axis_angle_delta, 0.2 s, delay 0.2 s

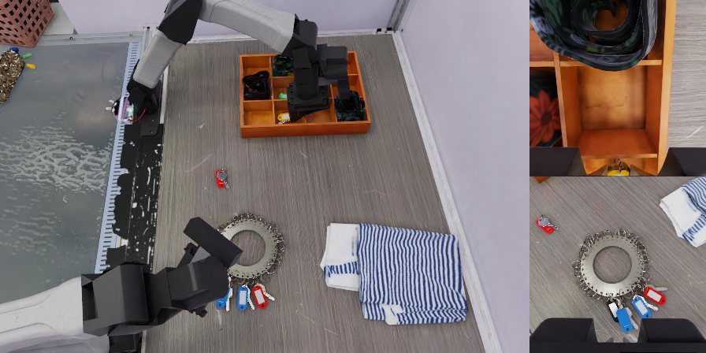R 191 -231 139, 37 42 -83, 74 -67 -1, 10. L 405 218 41, 15 -3 -99, -5 -100 2, 21. Camera 291 -361 832, 3 45 -89, 100 -7 0

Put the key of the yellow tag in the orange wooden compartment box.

right position: 0.0 0.0 0.0; rotation: 0.04 -0.99 0.11 0.1; gripper: 1.2
left position: -0.2 0.3 -1.5; rotation: 0.54 0.80 0.26 2.0; gripper: 0.0
